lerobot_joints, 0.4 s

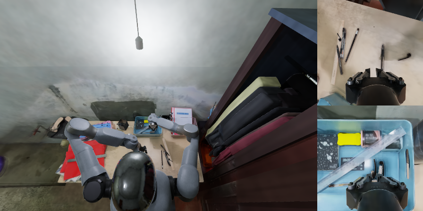R joints 9 74 -71 71 149 -28 64, 563 -34 18, 17 -1 -98, 0 -100 1, 14. L joints 141 54 -75 -125 -10 13 33, 290 25 86, 0 -33 -94, -41 86 -31, 17. Camera -62 -65 1238, 62 -2 -79, 0 -100 2
{"right_j1.pos": 9.3, "right_j2.pos": 74.3, "right_j3.pos": -71.0, "right_j4.pos": 71.2, "right_j5.pos": 149.4, "right_j6.pos": -28.3, "right_j7.pos": 64.1, "right_grip.pos": 14, "left_j1.pos": 141.2, "left_j2.pos": 53.9, "left_j3.pos": -74.6, "left_j4.pos": -124.6, "left_j5.pos": -10.3, "left_j6.pos": 13.2, "left_j7.pos": 32.9, "left_grip.pos": 17}

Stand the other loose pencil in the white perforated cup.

{"right_j1.pos": 9.9, "right_j2.pos": 73.9, "right_j3.pos": -70.4, "right_j4.pos": 71.9, "right_j5.pos": 150.1, "right_j6.pos": -28.5, "right_j7.pos": 64.5, "right_grip.pos": 25, "left_j1.pos": 143.9, "left_j2.pos": 76.8, "left_j3.pos": -80.6, "left_j4.pos": -116.4, "left_j5.pos": -12.8, "left_j6.pos": 16.8, "left_j7.pos": 42.6, "left_grip.pos": 17}
